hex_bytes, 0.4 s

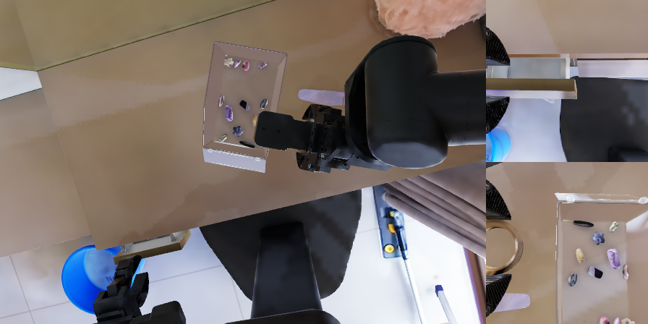R 58 774 -70, -21 98 -4, 16 8 98, 59. L -279 811 -349, -5 98 20, 25 21 -94, 33. Camera 855, -7 99 -15, 100 8 0

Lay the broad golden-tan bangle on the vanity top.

794839A2E7FD803803861800800800800800800B03
